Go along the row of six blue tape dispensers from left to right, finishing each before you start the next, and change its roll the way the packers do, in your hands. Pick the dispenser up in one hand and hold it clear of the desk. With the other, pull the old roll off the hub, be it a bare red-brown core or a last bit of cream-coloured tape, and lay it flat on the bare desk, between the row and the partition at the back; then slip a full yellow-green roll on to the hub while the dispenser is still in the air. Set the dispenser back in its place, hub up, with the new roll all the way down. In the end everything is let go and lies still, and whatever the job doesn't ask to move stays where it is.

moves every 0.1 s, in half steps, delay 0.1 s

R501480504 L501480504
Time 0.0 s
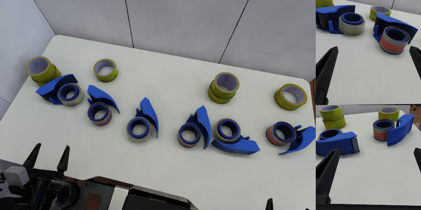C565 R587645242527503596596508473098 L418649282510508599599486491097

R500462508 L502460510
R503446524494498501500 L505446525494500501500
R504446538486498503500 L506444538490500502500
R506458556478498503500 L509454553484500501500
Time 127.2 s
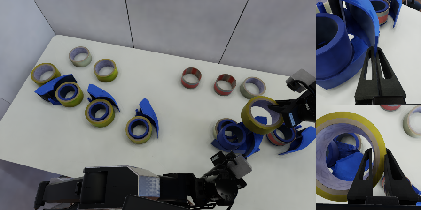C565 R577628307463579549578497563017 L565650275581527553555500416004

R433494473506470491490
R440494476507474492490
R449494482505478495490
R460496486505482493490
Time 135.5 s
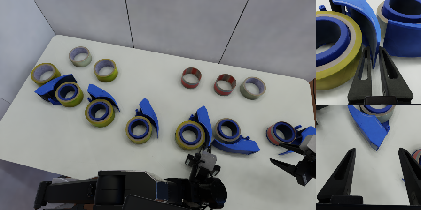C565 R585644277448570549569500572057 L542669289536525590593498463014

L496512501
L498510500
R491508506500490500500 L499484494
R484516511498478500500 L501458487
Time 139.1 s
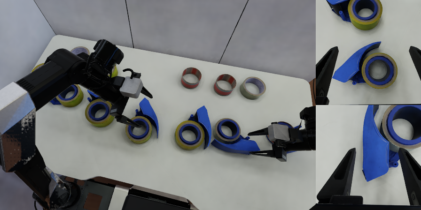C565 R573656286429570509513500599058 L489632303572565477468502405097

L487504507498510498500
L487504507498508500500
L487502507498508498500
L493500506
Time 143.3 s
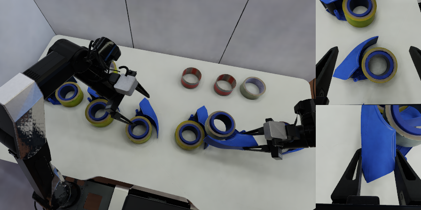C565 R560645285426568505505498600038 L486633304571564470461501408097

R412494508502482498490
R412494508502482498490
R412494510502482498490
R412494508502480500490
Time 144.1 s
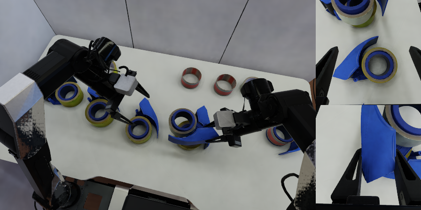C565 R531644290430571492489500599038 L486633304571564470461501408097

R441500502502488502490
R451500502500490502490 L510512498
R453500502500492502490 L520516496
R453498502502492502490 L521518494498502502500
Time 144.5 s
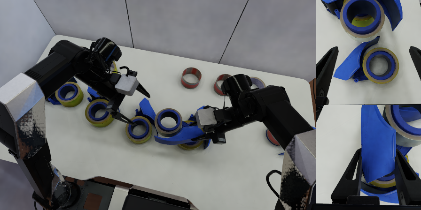C565 R522645291430571489484500599038 L488634305572563471462501408097

R463500499502492502490 L517514492
R474498501502494502490 L516514497
R482498500 L514516497
R485496499 L514516497
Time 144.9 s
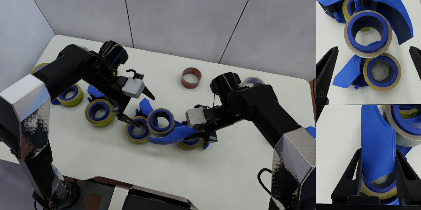C565 R518645291431571487481500598038 L491636304571563470461500408097

R487494499 L512514498
R488494500 L512512498
R486494501 L512512498
R488494500 L509512496
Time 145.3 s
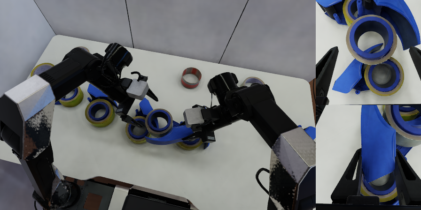C565 R516645291431571487481500598038 L493638304571563470461500408097

R490494500 L504508497
R494494499 L500504498
R494494499
R494494499
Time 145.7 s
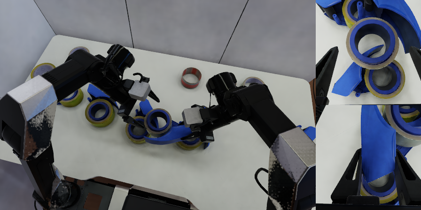C565 R516645291431571487481500598038 L494639304571564470461500408097

R494494499
R496496499
R498496500
hold
hold
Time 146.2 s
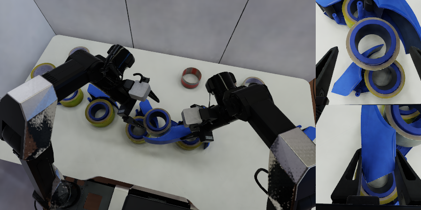C565 R515645291431571487481499598038 L494639304571564470461500408097

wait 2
L496506503
L491512506502502500500
L491526508
L491536508
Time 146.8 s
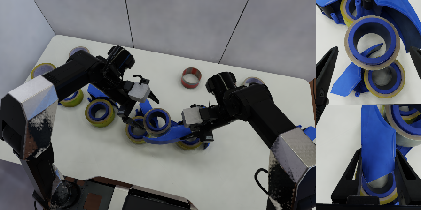C565 R515645291431571487481499598038 L493641304570564469459501409097

L498542500
L504542497
L515530493
L522518489
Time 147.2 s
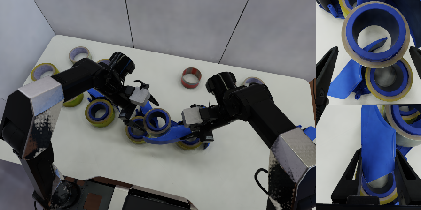C565 R515645291431571487481499598038 L494649304571564470460501408097

L528506486
L530504486
L522502489
L513502493
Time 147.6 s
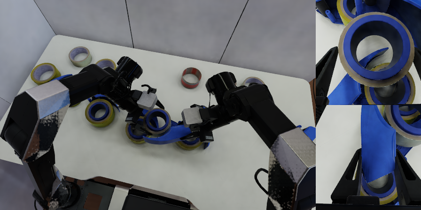C565 R515645291431571487481499598038 L499649302571564470460501409097

L505502497
hold
hold
hold
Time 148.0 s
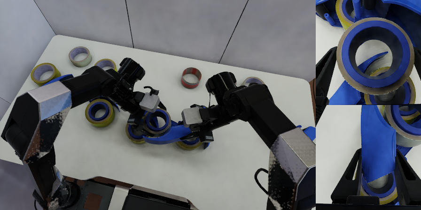C565 R515645291431571487481499598038 L500650301571564469460501409097

L500500502500502500460
L500500502500502500460
L500500502500500500460
L500500502500500500460
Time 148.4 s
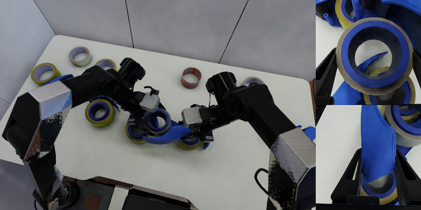C565 R515645291431571487481499598038 L500650301570564469459500409090

L500500502500500500460
L500476500
L498454500
L500434502
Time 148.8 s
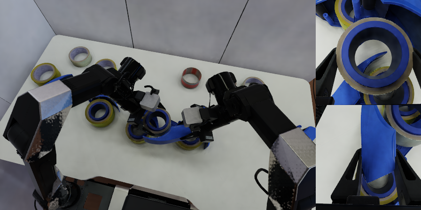C565 R515644291430570487481499598038 L500647301569565468459499409090

L502428502
L499426506504498497490
L498428511504494497490
L490450533504480497490
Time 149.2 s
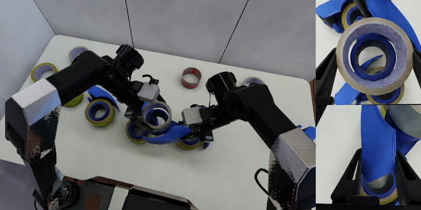C565 R515644291430570487481499598038 L499634301570564470461500408090

L484470552503468495490
L477492568502466498490
L473502569502468500490
L476514570500468500490
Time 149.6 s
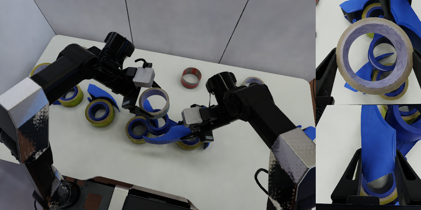C565 R515645291430571487481499598038 L496631313576564486481501402090

L476522570498468500490
L476526570498468500490
L476526570498468500490
L475530566498470502490
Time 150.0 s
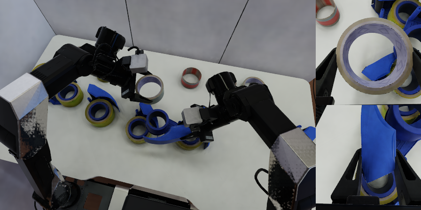C565 R515645291430571487481499598038 L493635327577564503504500400090

L475532566500470502490
L477534564500470500490
L477536564500468500490
L476538562500468500490
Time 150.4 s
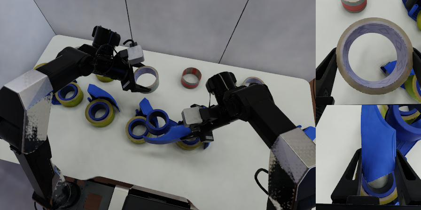C565 R515645291430571487481499598038 L489642340574564519525500403090

L478538560500470500490
L478540560500472500490
L478540562500472500490
L476542560500470500490
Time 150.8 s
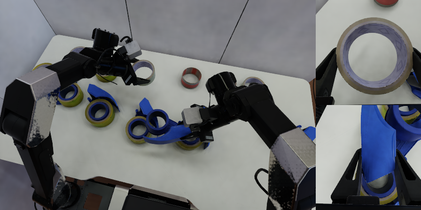C565 R515645291430571487481499598038 L485649353569564534545500410090

L478542560500470500490
L477544558500472500490
L477544558500472500490
L482548551500472500490
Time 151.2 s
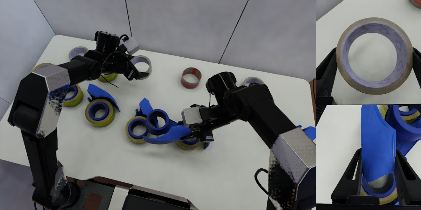C565 R515645291430571487481499598038 L481658365560564548562500422090

L489548543500472500490
L494546528500480500490
L497540515500490500490
L499530504
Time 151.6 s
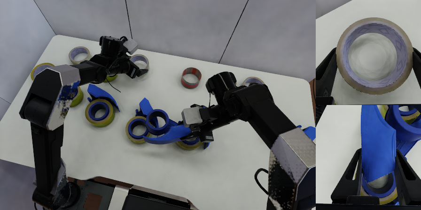C565 R515645291430571487481499598038 L478667372552564557573501432090

L500520500
L502508500
L500502500
L502498500500498498514
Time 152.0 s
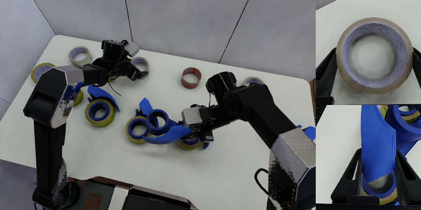C565 R515645291430571487481499598038 L478669372552564557573501432090

L500496500500498498509
L500498500500500500507
L502498498
hold
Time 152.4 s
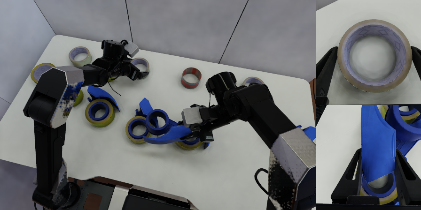C565 R515645291430571487481499598038 L478669372552564557574500433097

hold
L500476500
L498452500
L482436504504494499500
L466436505504486497500
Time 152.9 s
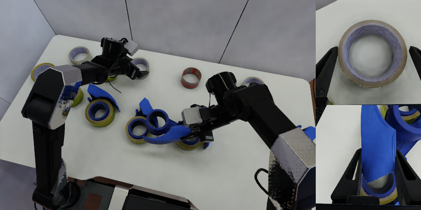C565 R515645291430571487481499598038 L478663371551564557574500433097

L444462497500480498500
L428480497498478500500
L419496492496476501460
L421500492496478501460
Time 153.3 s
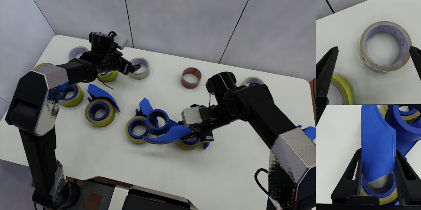C565 R515645291430571487481499598038 L466658370543565563583499444083

L418498490496478501460
L416496491496476501466
L421496492498478500478
L421498492498478500491
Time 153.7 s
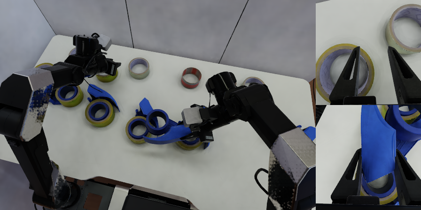C565 R515645291430571487481499598038 L452658369534566567590498456031

L418500490496476501500
L422498490496476501500
L422498488496476501500
L420500488496478501500
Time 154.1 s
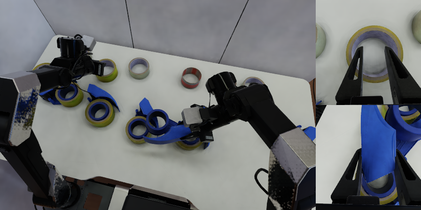C565 R515645291430571487481499598038 L438658367523568570596498470030

L420502488496478501500
L420504488496476499500
L419502486496476499500
L422502488496478501500
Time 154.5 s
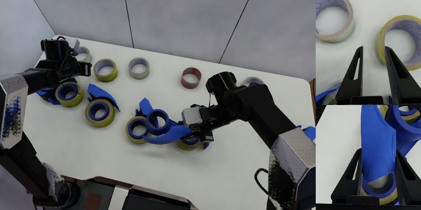C565 R515645291430571487481499598038 L423658365513570571599497485030

L422500488496478501500
L420502488496476501500
L420502488498476500500
L422504490498476500500
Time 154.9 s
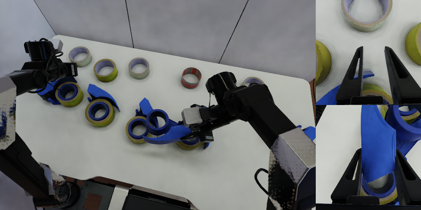C565 R515645291430571487481499598038 L409659363502571570600498499030

L418504490496476501500
L423504492496478501500
L421502492498478500500
L418504490496476499500
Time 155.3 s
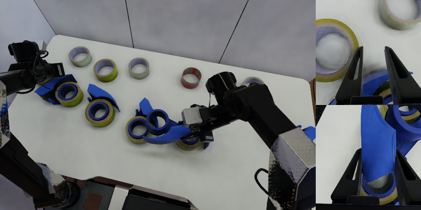C565 R515645291430571487481499598038 L395659361492572569599499514030

L420504490496476499500
L427502491498478500500
L435504491498482500500
L443504493498484500500
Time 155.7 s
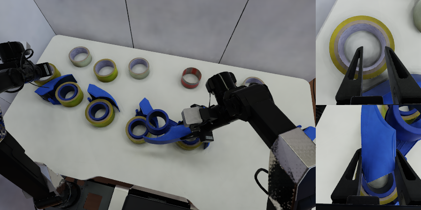C565 R515645291430571487481499598038 L381660359482574565596499527030

L454504495498486500500
L462502496498490500500
L475500497498494500500
L479500496500494500500
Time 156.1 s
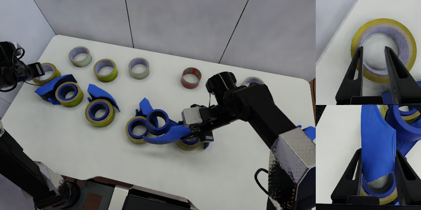C565 R515645291430571487481499598038 L374660358478574563594500534030

L479502496500494500500
L477504497498492500500
L479502496498492500500
L481500498
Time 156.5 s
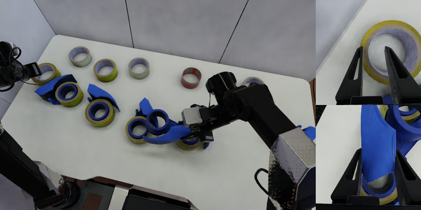C565 R515645291430571487481499598038 L372660358475575562593500537030

L479500496500494500500
L483502497
L489502498
L494502499
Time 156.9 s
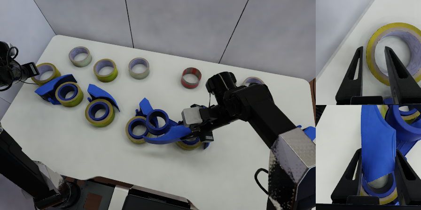C565 R515645291430571487481499598038 L369660358474575561592500539030

L494502499
L496502499
L496500499
hold
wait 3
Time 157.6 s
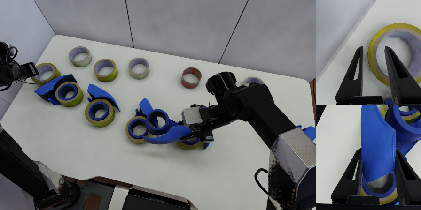C565 R515645291430571487481499598038 L369660358474575561592500539030

hold
L500510498
L499518496
L501526494
L503532493
L501532496
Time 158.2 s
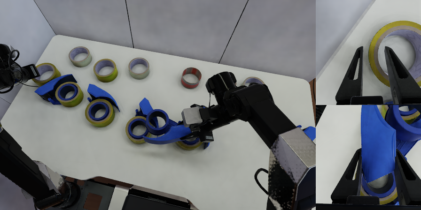C565 R515645291430571487481499598038 L369663357473574561592500540030

L502532498
L504528499
L508526500498502498500
L508516500
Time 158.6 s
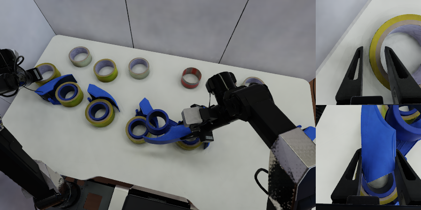C565 R515645291430571487481499598038 L368669357474575561592500540030

L506510501
L506504501
L506502501
L506502501
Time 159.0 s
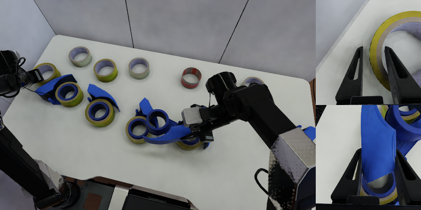C565 R515645291430571487481499598038 L368670357474575560592500540030

L506502501
L504502499500502500470
L502500500500502500470
L502502498500500500483
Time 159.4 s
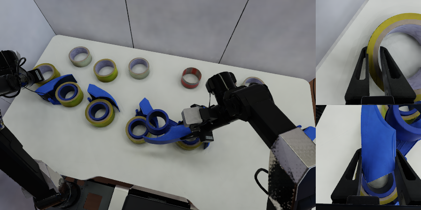C565 R515645291430571487481499598038 L369669358474575561592500539016

L500502498500500500485
L502502498500500500485
L500502498500500500485
L502484500
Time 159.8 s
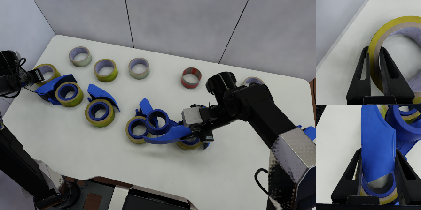C565 R515645291430571487481499598038 L369669357474574562592500539016

L504466501502500498490
L506442507505500495490
L506424517509500494490
L515410521513500493490
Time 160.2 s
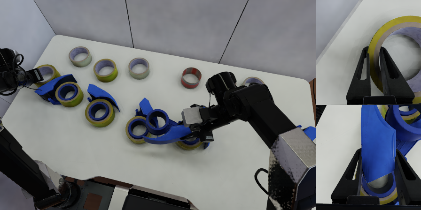C565 R515645291430571487481499598038 L371665356477578559592497540016

L524410517514500491490
L542420508512504489490
L551428502511506492490
L562442491509508492490
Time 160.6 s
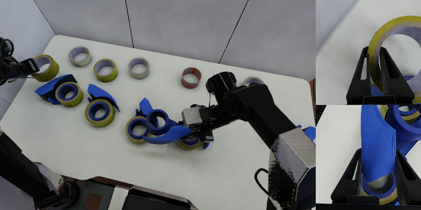C565 R515645291430571487481499598038 L378653356484577562591488539016

L565452487507510494490
L567460480505512495490
L569464479505512497490
L569468478506512499490
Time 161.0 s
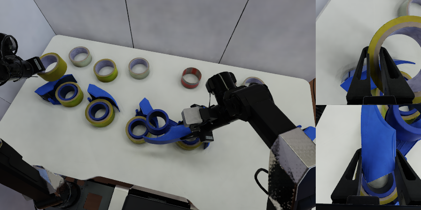C565 R515645291430571487481499598038 L390647352491577563593484532016

L567470476506514501490
L566474472504514501490
L568474472504514501490
L570476471506514501490
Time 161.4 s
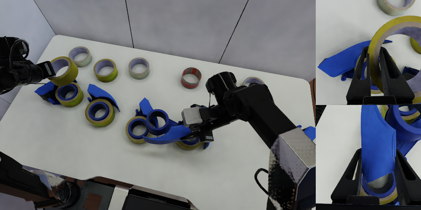C565 R515645291430571487481499598038 L403645346498577563596484523016

L568478474506514501490
L568480474504516501490
L568482472504516501490
L570480471506516501490
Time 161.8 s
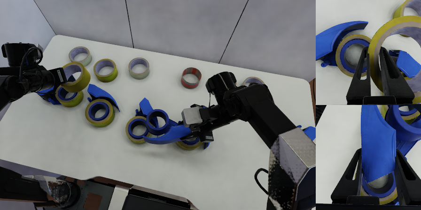C565 R515645291430571487481499598038 L416643340503577563598484514016

L570478471506516501490
L570478473504516501490
L570478473504516499490
L572476475506516499490
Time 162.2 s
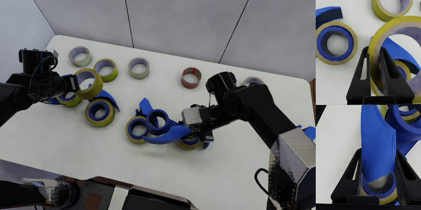C565 R515645291430571487481499598038 L429642333509578562599485504016

L573472477508516498490
L572474475505518497490
L572474475505518497490
L573474477505516497490
